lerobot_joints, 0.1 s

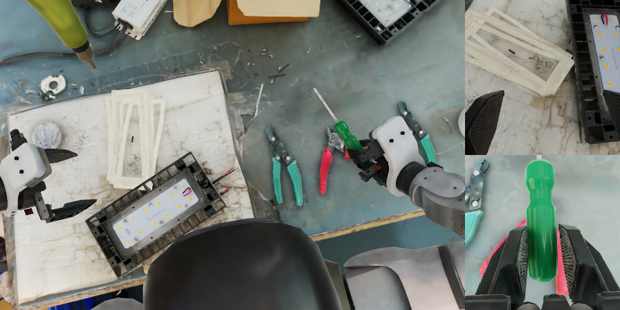R joints -9 -121 76 -37 81 -33 0, 180 -237 59, 64 27 -72, 35 -93 -4, 22. L joints -46 100 -64 7 -62 -10 -69, 229 214 93, 12 -73 -68, -96 -27 11, 82. Camera 93 0 663, 20 -5 -98, -23 -97 0
{"right_j1.pos": -9.1, "right_j2.pos": -121.1, "right_j3.pos": 75.6, "right_j4.pos": -36.6, "right_j5.pos": 81.0, "right_j6.pos": -33.2, "right_j7.pos": 0.4, "right_grip.pos": 26, "left_j1.pos": -46.4, "left_j2.pos": 99.9, "left_j3.pos": -64.2, "left_j4.pos": 7.1, "left_j5.pos": -62.1, "left_j6.pos": -9.5, "left_j7.pos": -69.1, "left_grip.pos": 100}

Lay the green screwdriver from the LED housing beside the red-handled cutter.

{"right_j1.pos": -6.0, "right_j2.pos": -121.0, "right_j3.pos": 83.9, "right_j4.pos": -32.4, "right_j5.pos": 86.0, "right_j6.pos": -42.8, "right_j7.pos": 0.9, "right_grip.pos": 0, "left_j1.pos": -46.4, "left_j2.pos": 99.9, "left_j3.pos": -64.2, "left_j4.pos": 7.1, "left_j5.pos": -62.1, "left_j6.pos": -9.5, "left_j7.pos": -69.1, "left_grip.pos": 100}
